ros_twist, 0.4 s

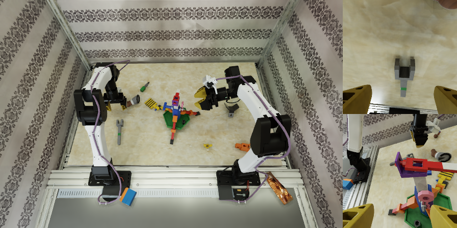R 297 -113 250, -3 94 -34, 95 -8 -31, 57. L 350 308 94, -31 1 -95, 9 -100 -4, 64. Camera -173 -11 966, 49 2 -87, 0 -100 -2

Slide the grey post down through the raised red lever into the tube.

right_twist: {linear: {x: 0.000, y: 0.000, z: 0.000}, angular: {x: 0.00, y: 0.00, z: 0.00}}
right_gripper: {position: 0.057}
left_twist: {linear: {x: 0.002, y: 0.000, z: 0.001}, angular: {x: 0.01, y: -0.02, z: 0.00}}
left_gripper: {position: 0.065}
